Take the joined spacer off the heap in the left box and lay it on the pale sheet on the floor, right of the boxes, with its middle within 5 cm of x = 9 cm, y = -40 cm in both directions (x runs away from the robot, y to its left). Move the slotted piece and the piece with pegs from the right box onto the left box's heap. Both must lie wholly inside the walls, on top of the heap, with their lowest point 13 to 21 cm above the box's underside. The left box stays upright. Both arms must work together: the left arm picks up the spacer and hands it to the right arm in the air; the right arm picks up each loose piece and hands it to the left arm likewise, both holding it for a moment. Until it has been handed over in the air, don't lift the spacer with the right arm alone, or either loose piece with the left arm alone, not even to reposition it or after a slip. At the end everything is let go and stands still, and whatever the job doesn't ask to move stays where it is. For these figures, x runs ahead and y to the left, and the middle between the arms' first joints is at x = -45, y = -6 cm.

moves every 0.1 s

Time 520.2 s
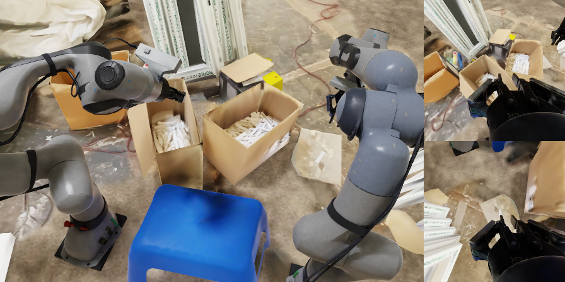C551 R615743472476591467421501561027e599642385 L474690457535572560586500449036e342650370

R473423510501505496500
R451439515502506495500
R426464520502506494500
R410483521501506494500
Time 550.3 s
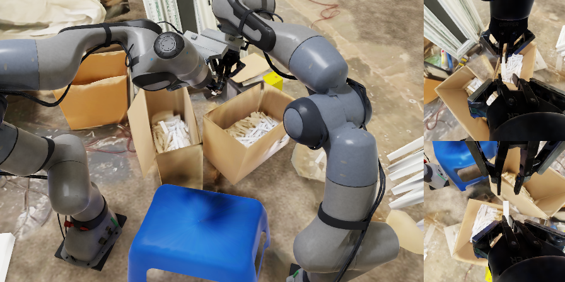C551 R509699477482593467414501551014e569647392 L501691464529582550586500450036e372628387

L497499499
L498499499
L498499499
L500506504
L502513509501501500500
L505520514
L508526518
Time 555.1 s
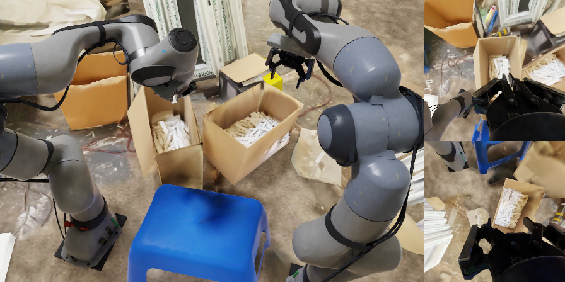C551 R564694469489597480413500549087e582629364 L467701461482591536596509525014e374628381

R595513482512502493500 L470521477490477501490
R595511484513502493500 L483538480492486500490
R591510485513501493500 L493552481494493500490
R589509485512501493500 L500559482495497499490
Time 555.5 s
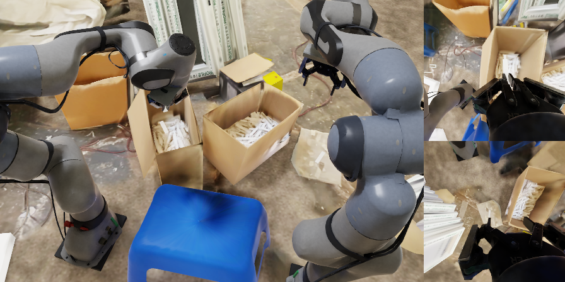C551 R590694462493599489413500550087e584625351 L461711459475592529591512540014e376628380

R578508488511501493500 L503558484496499499490
R569507491510501494500 L503553487496500498490
R555506495509501494500 L503548490497500498490
R545506498508501495500 L502545492
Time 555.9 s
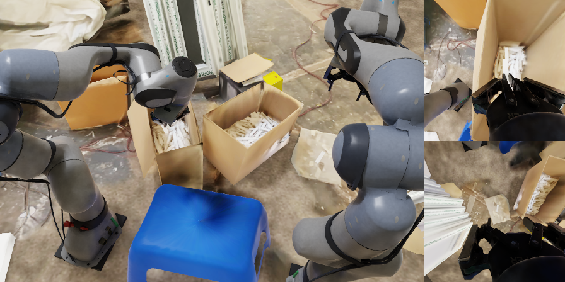C551 R607695457496600495414499550087e584624344 L461729457475593526590512541014e380626382

R531506502506501495500 L501545494
R522506505505500496500 L501546495
R516505507505500496500 L501541496
R515505509504500496500 L502536497
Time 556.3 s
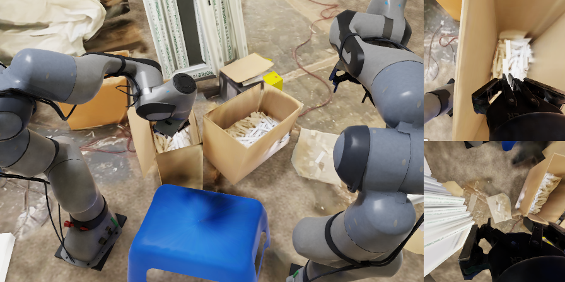C551 R610695456497600496414499550087e584624342 L461743456476594526591512541014e386625385

R515504508504501496500 L502527497
R515504508504501496500 L502521498
R513504507504501497500 L502517498
R509503505503501498500 L502515498
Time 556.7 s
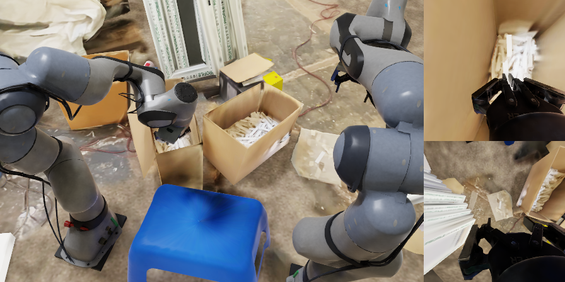C551 R613696458500600499414500551087e584624342 L461751456476594525590513541014e391624388

R505501503 L502509498
R502499501 L502505498
L502502499
L502502499
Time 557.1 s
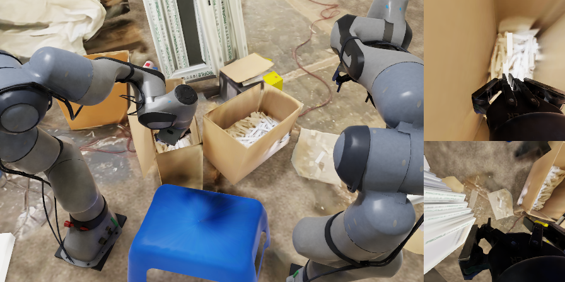C551 R614696458500600500414500551087e584624342 L461752456476594525590512541014e392624389

L502502499
L502502499
L502501499
L502501499
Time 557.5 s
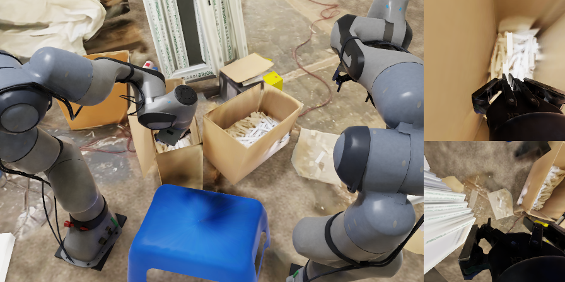C551 R614696458500600500414500551087e584624342 L461753456476594526590512541014e392624389

L502501499
L502501499
L502500499
L502500499
L502499499
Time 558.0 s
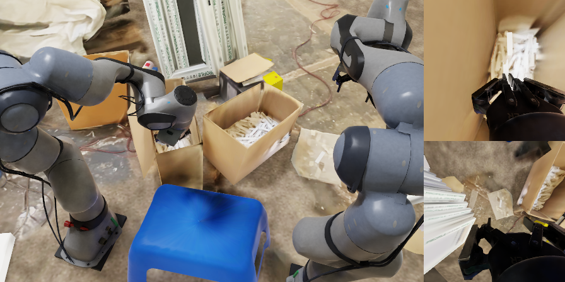C551 R614696458500600500414500551087e584624342 L461753456476594526591512541014e392624389

L502499499
hold
hold
hold
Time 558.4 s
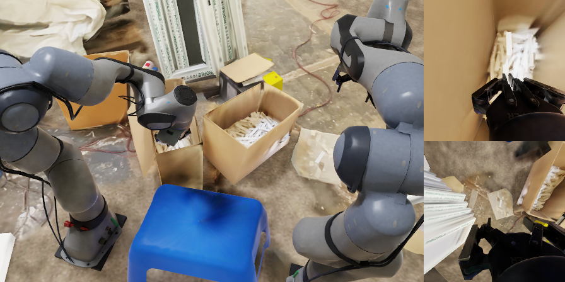C551 R614696458500600500414500551087e584624342 L461753456477594526591511540014e392624389

L500498499500500501514
L500498499500500501513
L499497499500500501513
L498496500500500501505
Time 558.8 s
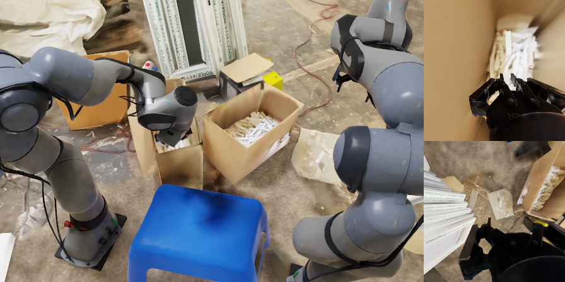C551 R614696458500600500414500551087e584624342 L462753456477594526591511540027e392624389

L498482500
L498469500
L498452500
L498439498
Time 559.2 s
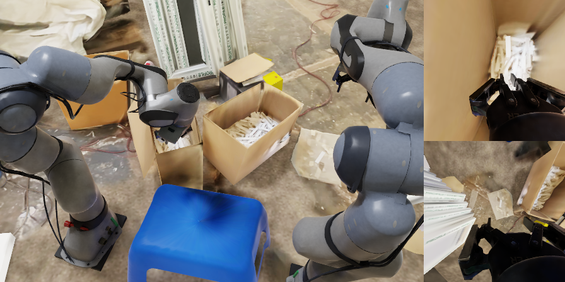C551 R614696458500600500414500551087e584624342 L461749457474593527590514540026e391624389

L500431496
L500427494498500497500
L500427492498501496500
L500429491498501497500
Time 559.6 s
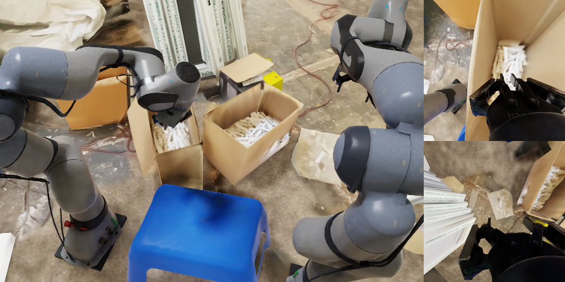C551 R614696458500600500414500551087e584624342 L462731458474593528590513541026e382626384

L498426489497501498500
L498422489497501498500
L498424488497501499540
L498429488497501499540
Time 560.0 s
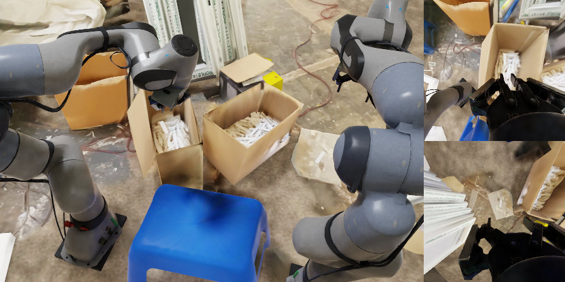C551 R614696458500600500414500551087e584624342 L462707459475593528590512542033e376628381

L498444487496501499540
L498457487496502499540
L498474487496502499537
L498485487496502499524
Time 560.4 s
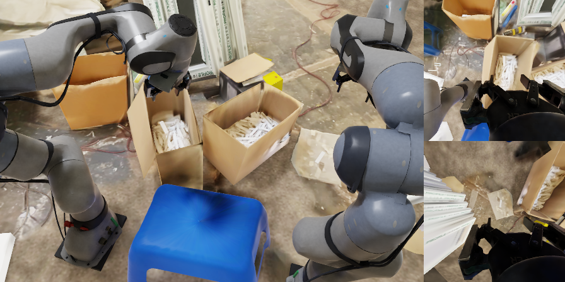C551 R614696458500600500414500551087e584624342 L462695459476593528590511542082e375628380

L497492487496501500512
L497495486496501500500
L497495487496501500500
L498495487496502500500
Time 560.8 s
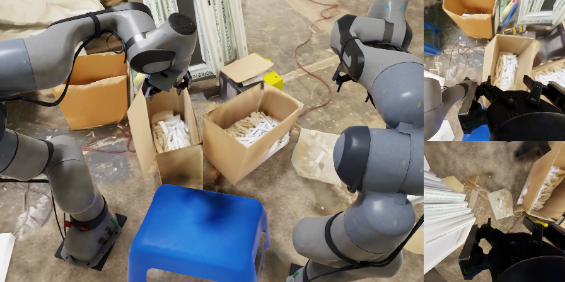C551 R614696458500600500414500551087e584624342 L462695458475593527590512541088e375628380

L498495490
L497495494
L497497497
L497499500
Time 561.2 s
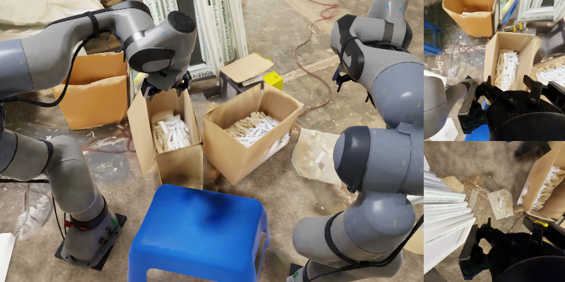C551 R614696458500600500414500551087e584624342 L462694455476594525591513539088e374628380

L498500501
L498501501
L499502501
L499502500
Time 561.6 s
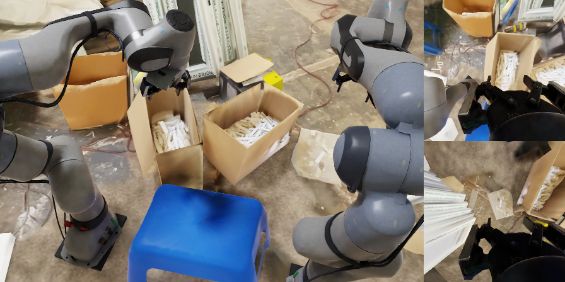C551 R614696458500600500414500551087e584624342 L461693456476594525591513540088e374628379

L500502500
L500502500
L500502500
L500502500
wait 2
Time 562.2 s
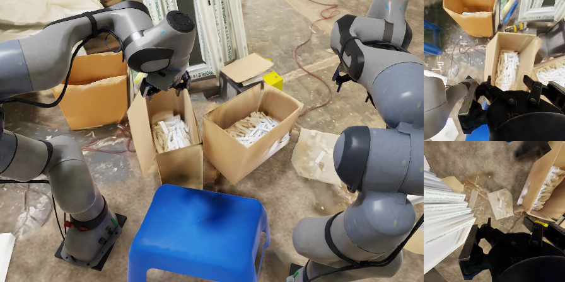C551 R614696458500600500414500551087e584624342 L461694455476594525591513540088e374628379

hold
hold
hold
hold
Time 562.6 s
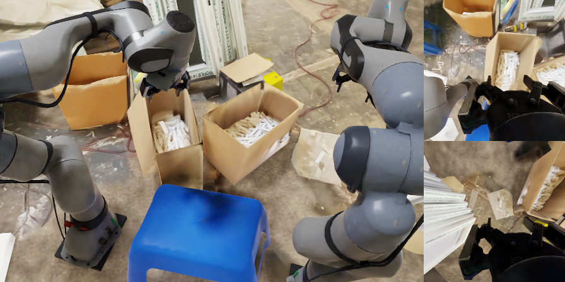C551 R614696458500600500414500551087e584624342 L461694455476594525591513540088e374628379

hold
hold
hold
hold
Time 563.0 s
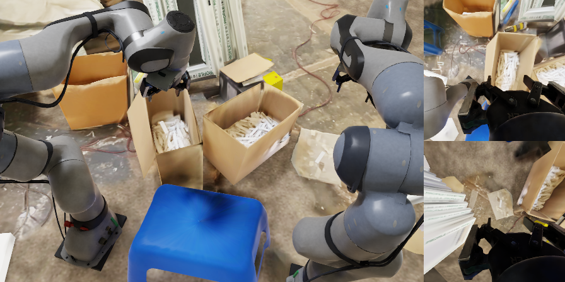C551 R614696458500600500414500551087e584624342 L461694455476594525591513540088e374628379

hold
hold
hold
hold
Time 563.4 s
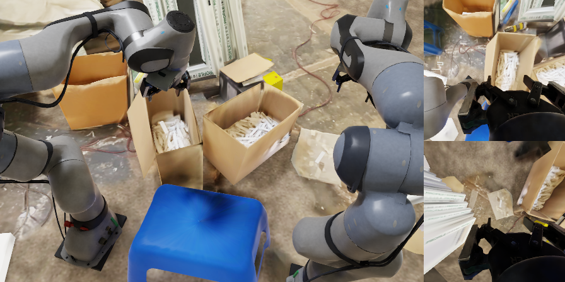C551 R614696458500600500414500551087e584624342 L461694455476594525591513539088e374628379

done
